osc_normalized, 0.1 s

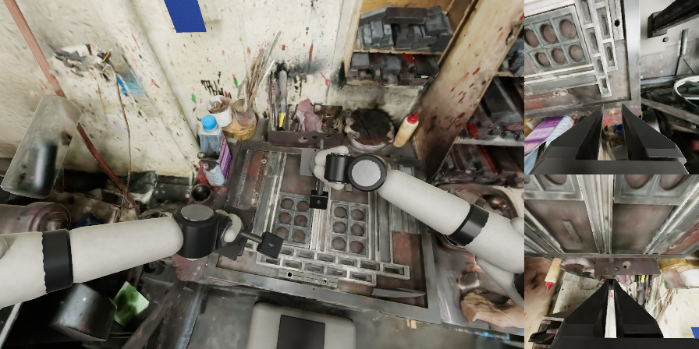R 516 12 136, 59 0 -81, 0 100 1, 8. L 271 188 130, 0 0 -100, -98 19 0, 28. Camera 123 43 735, 48 17 -86, 17 -98 -10

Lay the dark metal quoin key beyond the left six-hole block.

[-0.013, 0.053, -0.055, -0.001, 0.027, -0.005, 1.00, 0.000, 0.000, 0.000, 0.000, 0.000, 0.000, 0.40]
